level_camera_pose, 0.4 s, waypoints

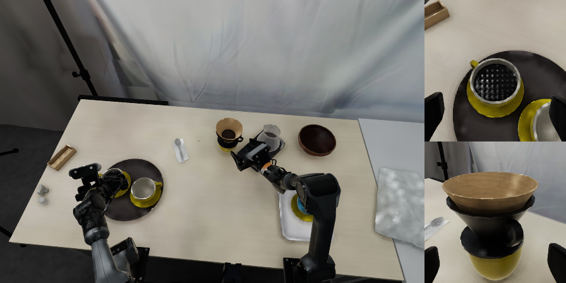R 141 901 575, -61 18 77, 79 1 62, 99. L -361 834 385, -25 68 69, 94 0 35, 99. Camera 1023, 1 83 56, 100 -2 0
R535725394439518577579501562099 L410708346475568569594500535099

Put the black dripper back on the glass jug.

R520730412439518577579500562100 L410708346475568569594500535100
